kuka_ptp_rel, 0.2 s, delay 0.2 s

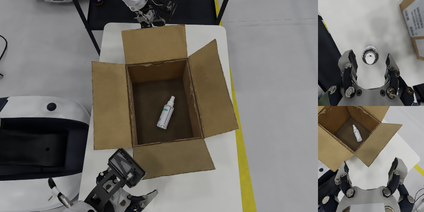R joints -57 -39 76 -121 -34 -11 60, 431 -189 292, 51 50 -70, 70 -72 0, 107. L joints 39 -37 -51 -73 36 -17 -44, 499 383 100, 45 -20 -87, -40 -91 1, 75. Camera 482 -195 813, 1 33 -94, 100 -4 0

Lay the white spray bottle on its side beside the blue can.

L: PTP_REL {A1 -4.14, A2 2.49, A3 -0.58, A4 -3.33, A5 -3.22, A6 -6.23, A7 -6.50}
L: GRIP(76.3)
